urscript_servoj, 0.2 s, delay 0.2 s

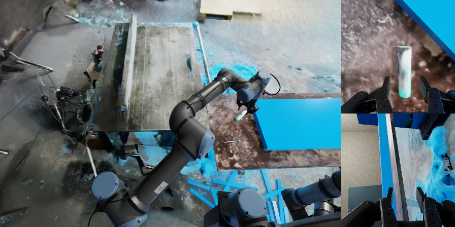R joints -164 -155 -123 81 136 77, 205 -800 679, 87 -44 -20, -18 9 -98, 40. L joints -132 -158 -23 -89 90 -4, 574 -385 729, -1 0 -100, -62 -78 0, 50. Camera -179 24 1732, 56 4 -83, 10 -99 2
servoj([-2.8635, -2.7043, -2.1417, 1.4085, 2.3679, 1.3432]) # right
rq_move(138) # right
servoj([-2.2963, -2.7635, -0.3996, -1.5544, 1.5750, -0.0683]) # left
rq_move(110) # left

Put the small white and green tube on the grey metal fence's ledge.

servoj([-2.2984, -2.7710, -0.4829, -1.4570, 1.5797, -0.0866]) # left
rq_move(111) # left
